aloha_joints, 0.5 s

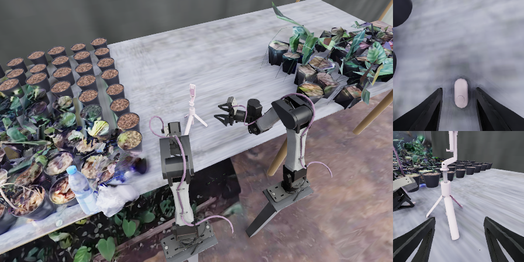R joints 1 115 43 64 -43 -6, 458 -124 1027, 71 70 -10, 70 -71 2, 65. L joints -16 114 60 -2 -19 -3, 449 179 910, 60 16 -78, -4 -97 -24, 41. Camera -168 285 1821, 56 -25 -79, -42 -91 0
[-0.279, 1.994, 1.050, -0.033, -0.328, -0.051, 0.46, 0.023, 2.001, 0.758, 1.109, -0.747, -0.110, 0.72]

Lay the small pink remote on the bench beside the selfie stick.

[-0.279, 1.996, 1.048, -0.022, -0.328, -0.045, 0.47, -0.081, 1.928, 0.811, 0.869, -0.946, -0.223, 0.73]
